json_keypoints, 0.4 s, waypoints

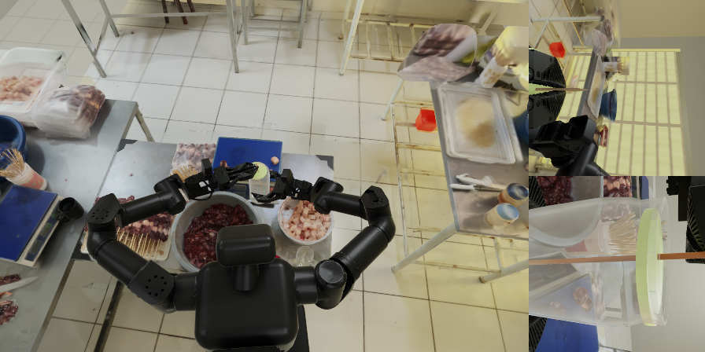R 502 -21 199, 35 89 -29, 93 -36 0, 90. L 486 -41 358, 32 -95 -6, -95 -32 3, 3. Camera -180 -44 1427, 51 -2 -86, -6 -100 -1
{"right": {"points": [459.9, -128.1, 233.5, 450.6, -1.0, 199.1, 552.8, -41.0, 198.9]}, "left": {"points": [447.7, 72.3, 365.1, 475.2, -44.8, 358.4, 496.8, -37.5, 357.7]}}

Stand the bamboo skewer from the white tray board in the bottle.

{"right": {"points": [459.8, -128.0, 233.5, 469.5, -8.4, 199.0, 533.9, -33.6, 198.9]}, "left": {"points": [446.9, 72.9, 356.2, 469.8, -45.9, 349.4, 501.5, -35.0, 348.2]}}
